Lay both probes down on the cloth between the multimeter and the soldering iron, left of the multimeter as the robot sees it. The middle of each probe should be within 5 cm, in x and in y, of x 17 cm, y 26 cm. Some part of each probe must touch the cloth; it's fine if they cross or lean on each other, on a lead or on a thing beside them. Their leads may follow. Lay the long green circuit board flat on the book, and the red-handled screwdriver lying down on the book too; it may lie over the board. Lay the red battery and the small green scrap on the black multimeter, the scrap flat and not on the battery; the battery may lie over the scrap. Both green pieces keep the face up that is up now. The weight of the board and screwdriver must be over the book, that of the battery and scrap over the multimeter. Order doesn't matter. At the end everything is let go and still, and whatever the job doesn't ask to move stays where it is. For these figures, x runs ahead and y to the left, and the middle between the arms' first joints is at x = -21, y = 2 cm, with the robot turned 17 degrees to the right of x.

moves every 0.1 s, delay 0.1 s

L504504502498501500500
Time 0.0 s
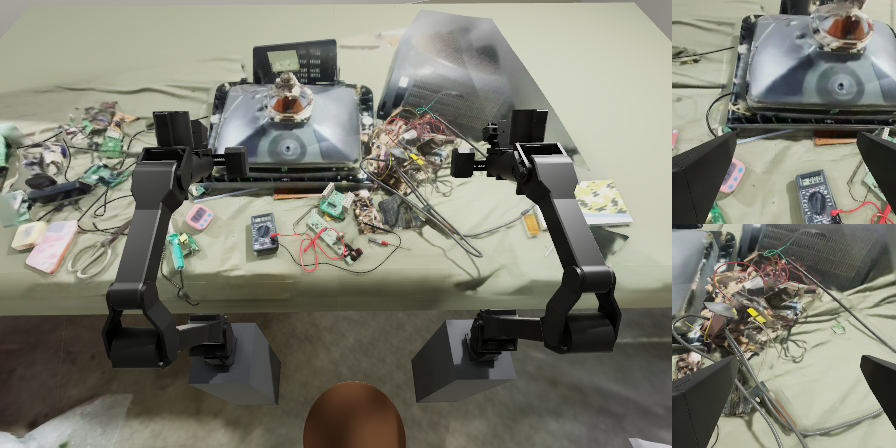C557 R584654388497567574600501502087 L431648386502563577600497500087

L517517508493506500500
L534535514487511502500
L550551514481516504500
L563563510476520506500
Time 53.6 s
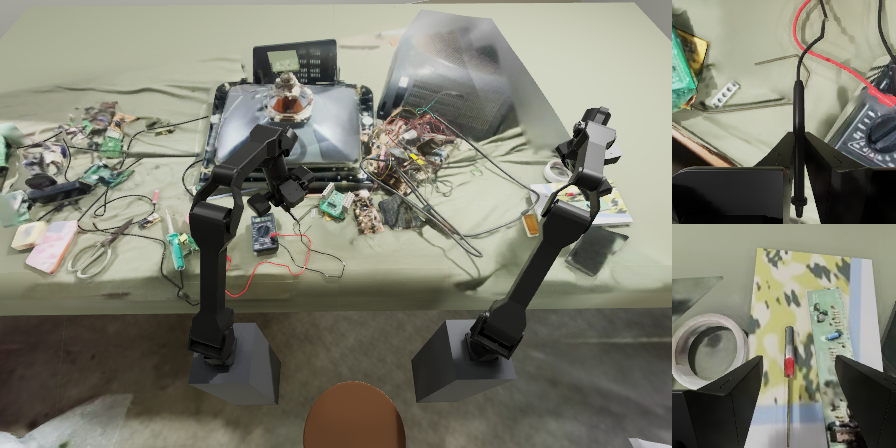C557 R678698406556583508512501401051 L461706389509599487425498433005

L434504464489503494496
L447502463491502492496
L458501465493501492496
L469501470495501492496
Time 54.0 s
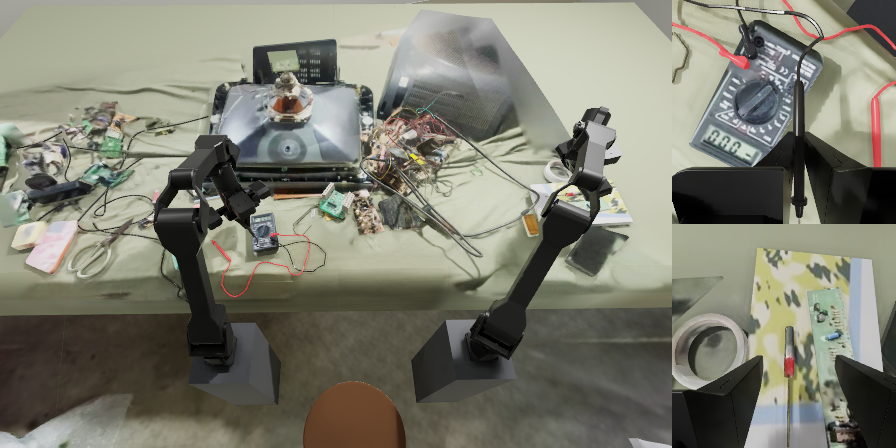C557 R678698406556583508512501401051 L434707373520594472423497436005

L479500476497501494496
L488500485498500496496
L497499494
hold
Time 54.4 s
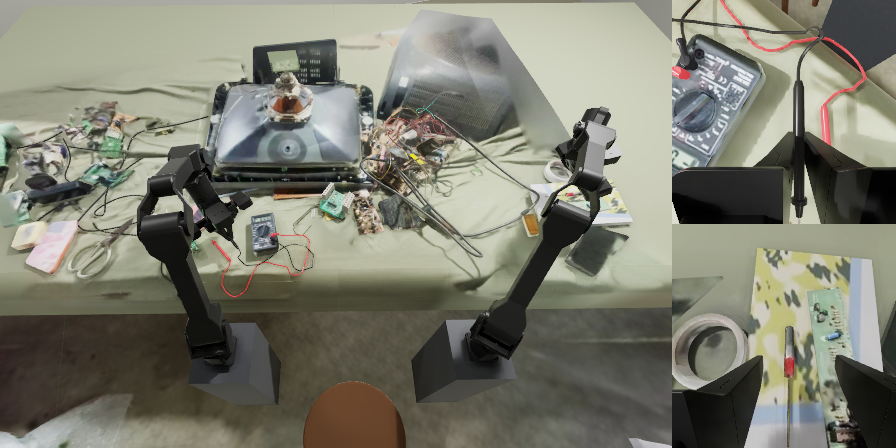C557 R678698406556583508512501401051 L428707367525592469423500436005

hold
hold
hold
hold
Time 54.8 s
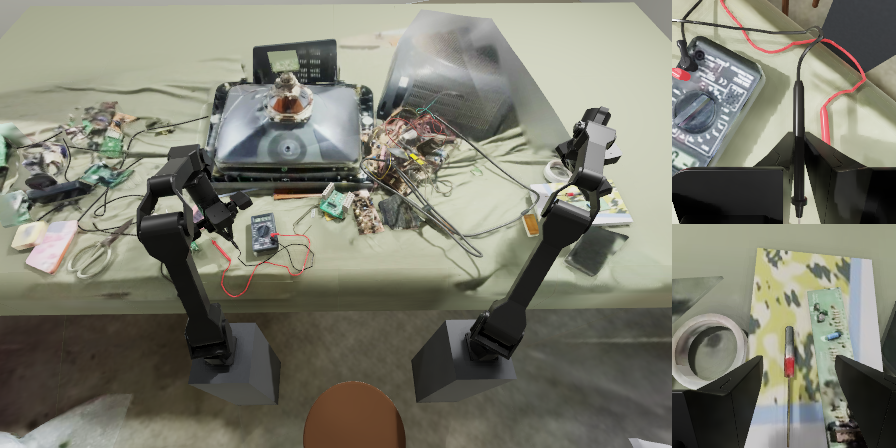C557 R678698406556583508512501401051 L428707367525592469423500436005

hold
hold
hold
hold
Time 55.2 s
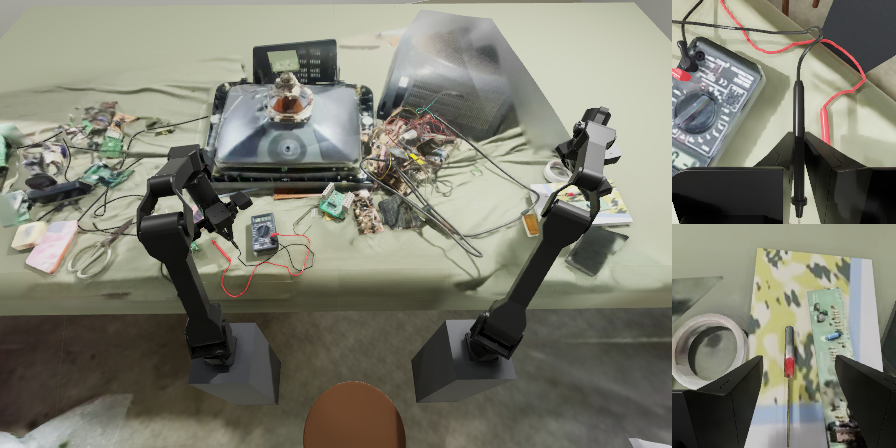C557 R678698406556583508512501401051 L428707367525592469423500436005

hold
L500506500
L500512500
L500516500
L500513500
L500512500
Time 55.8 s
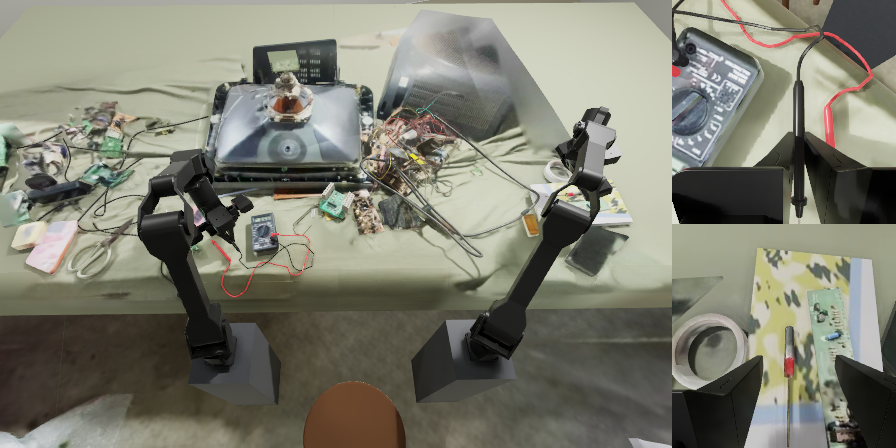C557 R678698406556583508512501401051 L428712366525592469423500436005

L500514500
L500516499
L500510499
L500508499
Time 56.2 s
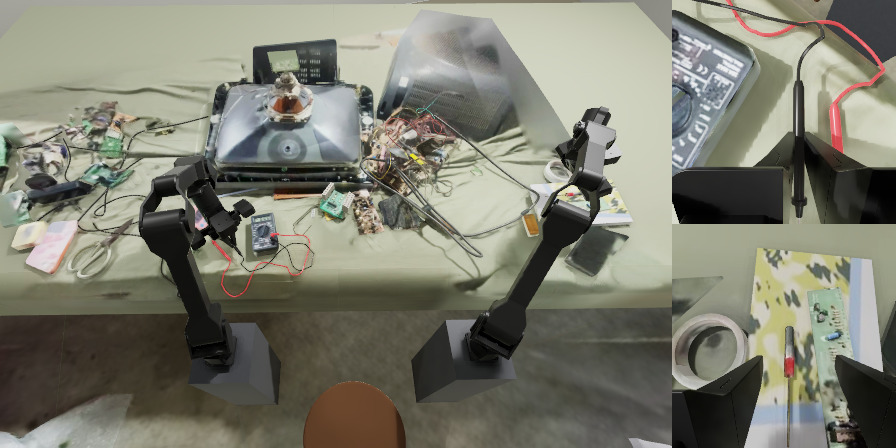C557 R678698406556583508512501401051 L428716366525592469423500436005

L500508500
L500505500499500500518
L500502500499500500518
L500501500500500500515
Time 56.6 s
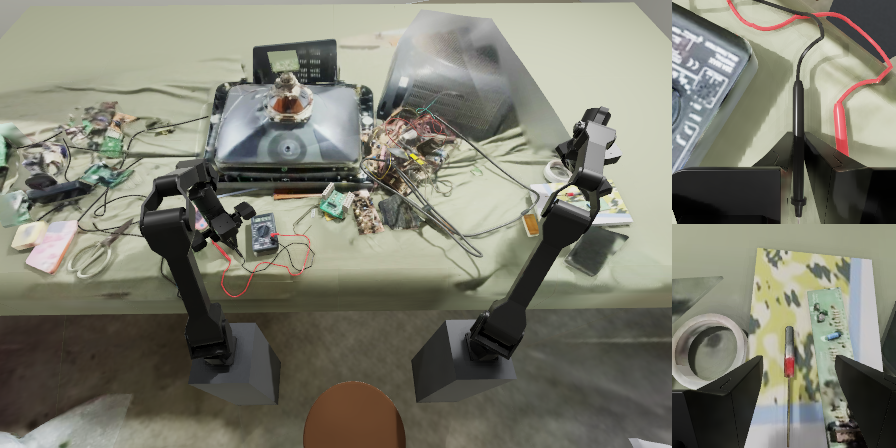C557 R678698406556583508512501401051 L428718366526591469423500436025

hold
hold
hold
hold
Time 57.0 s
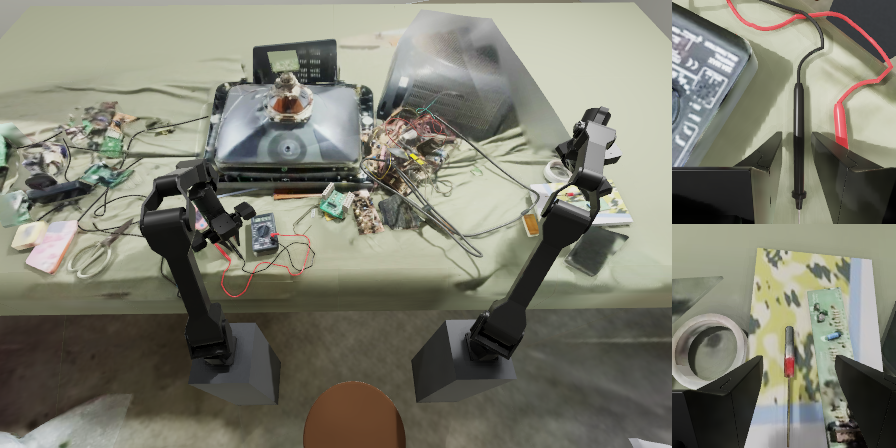C557 R678698406556583508512501401051 L428718366526592469423500436021

hold
L500494500
L500488499
L500485500
L500488500
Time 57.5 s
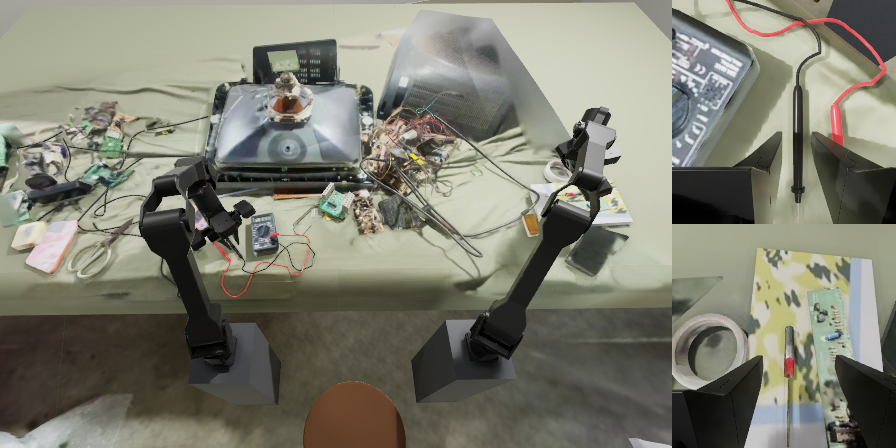C557 R678698406556583508512501401051 L428715366526592469423500436021

L500488500499495502500
L500486499497491503500
L500487499497491503500
L499488500497488504500
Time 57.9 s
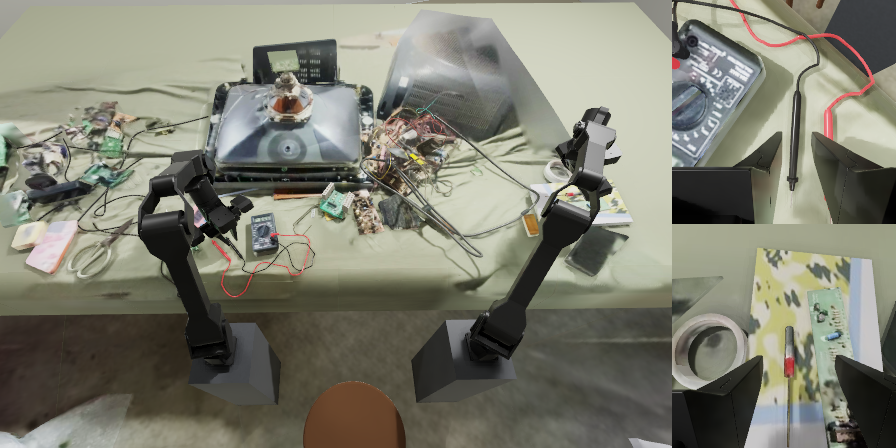C557 R678698406556583508512501401051 L429710366525592469428496431021

L499489500496485505500
L500487500495483505500
L500487500495483505500
L500487500496483506500
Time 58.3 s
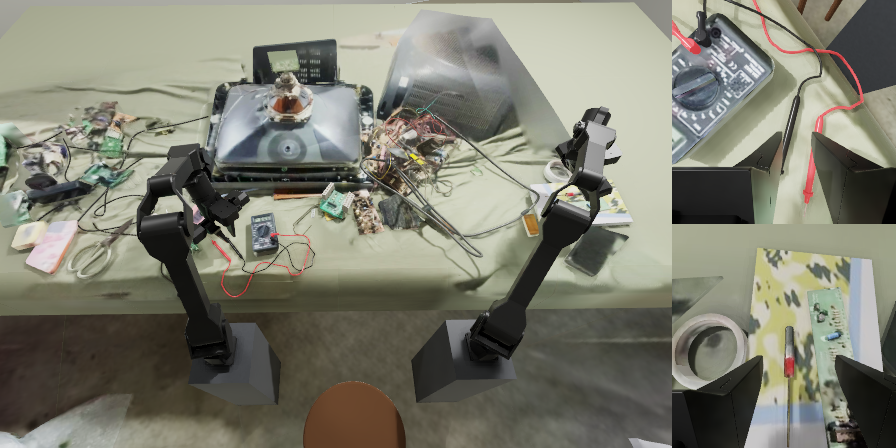C557 R678698406556583508512501401051 L428706366525591468444487418021

L500488500496483506500
L500492500497489503500
L500497501499496501500
hold
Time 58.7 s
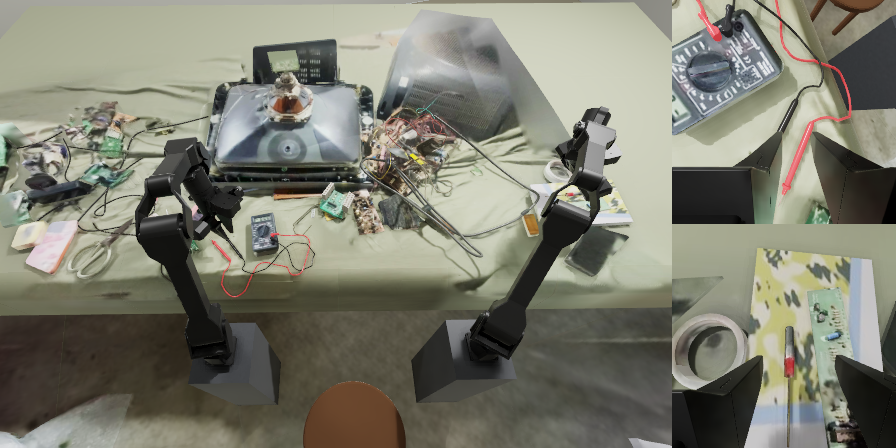C557 R679698406556583508512501401051 L428701366525591469461480410021

hold
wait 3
L499500501
L497501504500497501500
L494501509501493503500
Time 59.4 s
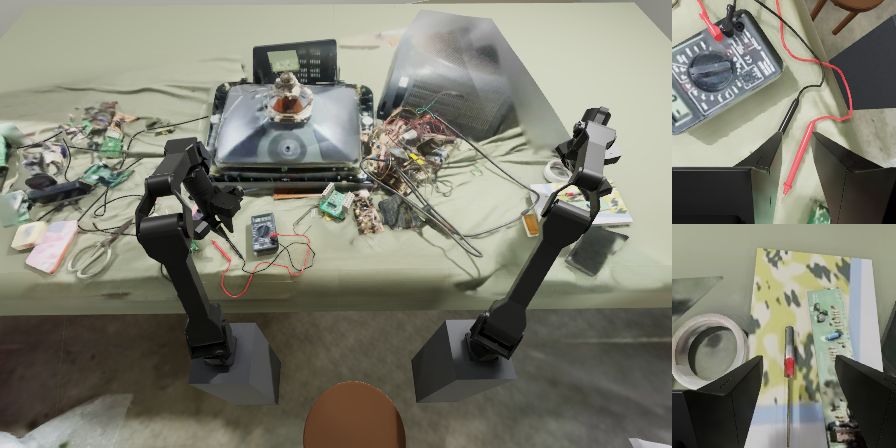C557 R679698406556583508512501401051 L428702367525592469461480410021

L490502513501489505500
L486503517501485506500
L483504520502482507500
L480504523502479508500
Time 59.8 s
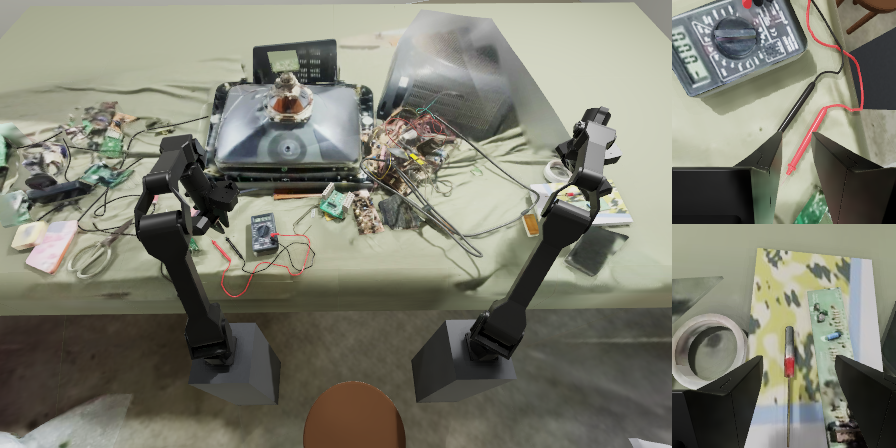C557 R679698406556583508512501401051 L423703373523594475481479404021

L477503526503477508500
L473504527503474508500
L471503529503472508500
L469503529504470508500
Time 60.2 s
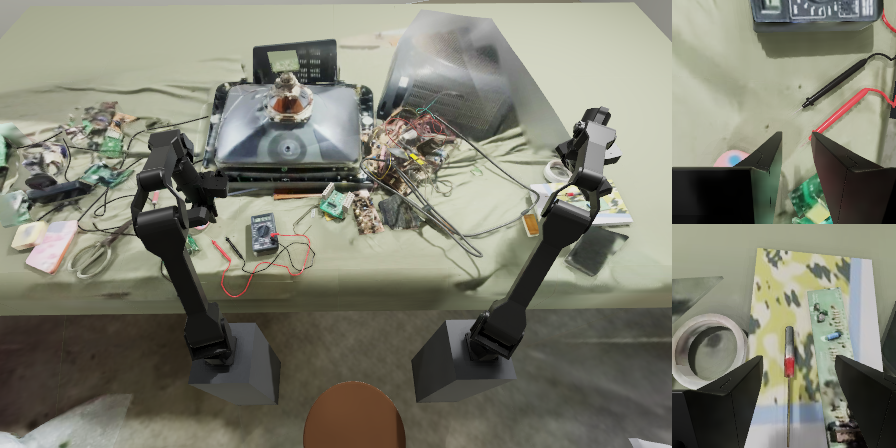C557 R679698406556583508512501401051 L414704382520597484513482402021

L466503529504468508500
L464503528505467507500
L462502528505467507500
L461501525505467506500
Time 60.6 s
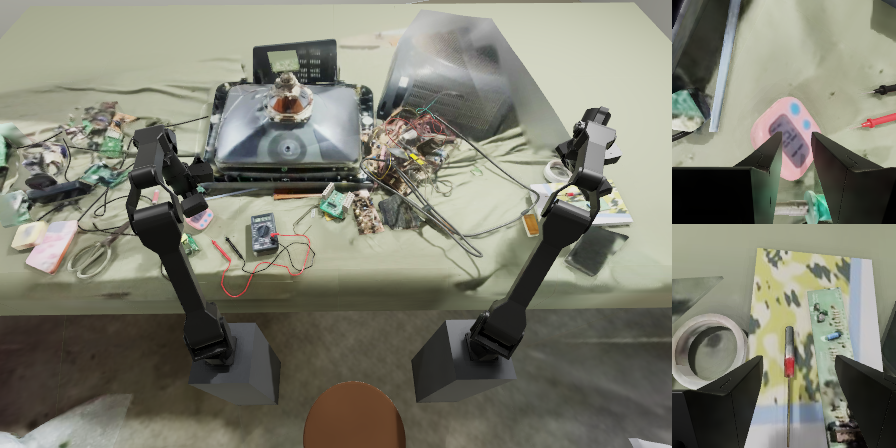C557 R679698406556583508512501401051 L401706394513599497555490417021

L459501525507467506500
L459501522507467505500
L460500520507468504500
L462500518507469503500
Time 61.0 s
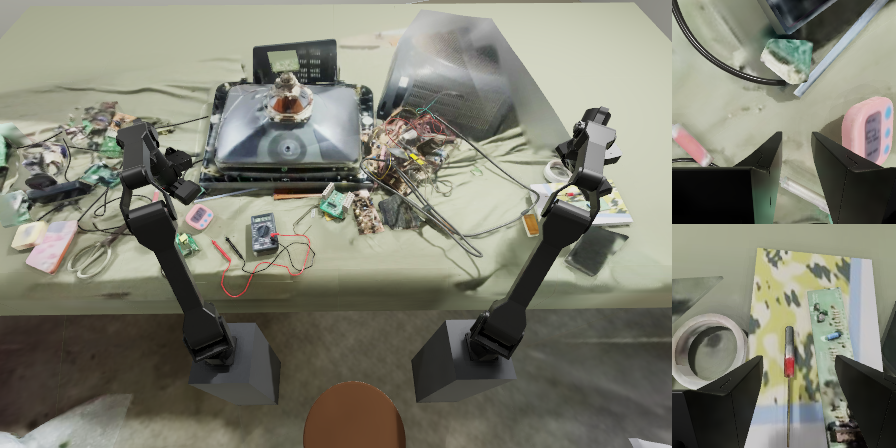C557 R678698406556583508512501401051 L385707403503600509586502450021

L463499515508471502500
L465499513508474502500
L468499511507476501500
L472499508506478501500
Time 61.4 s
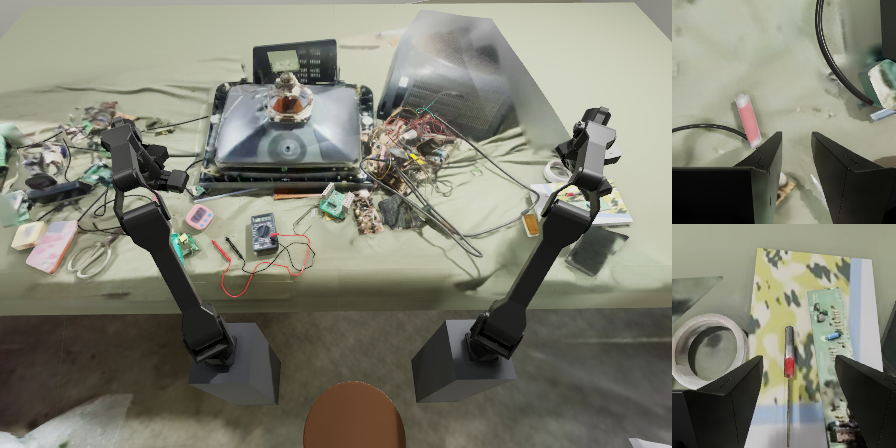C557 R678698406556583508512501401051 L370707409494598518599509487021

L476499506505482501500
L480498505505486501500
L485499503503490500500
L491499502502494500500
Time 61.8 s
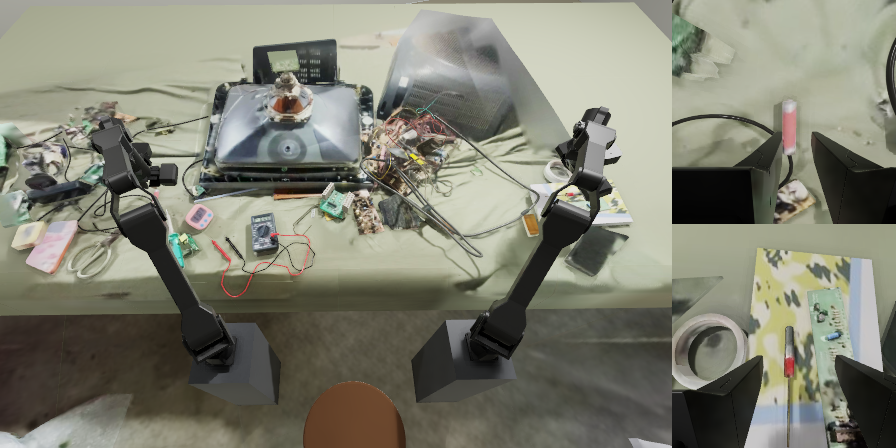C557 R678698406556583508512501401051 L361707412487597523599510512021

L497500501
hold
hold
hold
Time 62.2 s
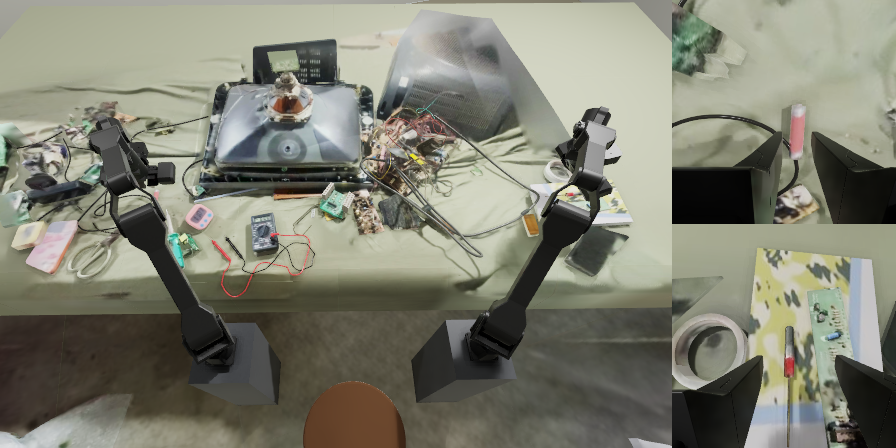C557 R678698406556583508512501401051 L360707412487596523598510514021

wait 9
L500506501
L500511502499500500500
L500515502498500499500
L500511502
L500511501
